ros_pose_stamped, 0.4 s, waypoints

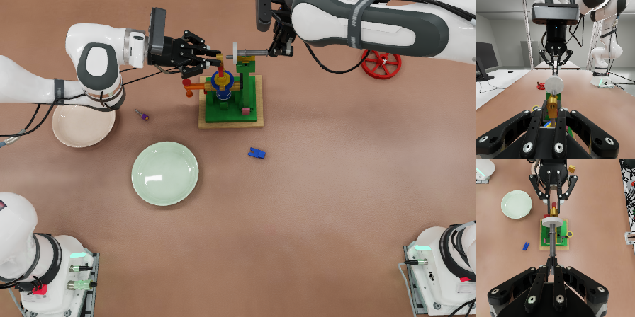R 483 -76 277, 2 26 -97, 100 0 2, 12. L 488 74 243, -1 -97 -25, -100 1 1, 25. Camera -66 13 1039, 33 1 -94, -2 -100 -2
right_pose: {position: {x: 0.4834, y: -0.0760, z: 0.2769}, orientation: {x: -0.701, y: -0.701, z: -0.100, w: 0.085}}
right_gripper: {position: 0.0119}
left_pose: {position: {x: 0.4883, y: 0.0745, z: 0.2429}, orientation: {x: 0.558, y: -0.559, z: 0.428, w: 0.439}}
left_gripper: {position: 0.0255}

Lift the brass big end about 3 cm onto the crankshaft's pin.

right_pose: {position: {x: 0.4865, y: -0.0664, z: 0.2669}, orientation: {x: -0.701, y: -0.700, z: -0.098, w: 0.095}}
right_gripper: {position: 0.0002}
left_pose: {position: {x: 0.4884, y: 0.0745, z: 0.2429}, orientation: {x: 0.558, y: -0.559, z: 0.428, w: 0.440}}
left_gripper: {position: 0.0000}
